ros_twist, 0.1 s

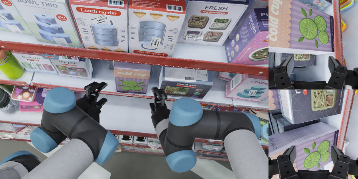R 385 -21 472, 79 27 -55, -57 -1 -82, 60. L 384 164 468, 75 -41 -52, -58 -1 -82, 60. Camera 78 31 1291, 38 3 -93, 11 -99 2

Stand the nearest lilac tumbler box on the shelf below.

right_twist: {linear: {x: 0.011, y: 0.000, z: 0.001}, angular: {x: 0.00, y: 0.00, z: 0.00}}
right_gripper: {position: 0.060}
left_twist: {linear: {x: 0.010, y: 0.000, z: 0.000}, angular: {x: 0.00, y: 0.00, z: 0.00}}
left_gripper: {position: 0.060}
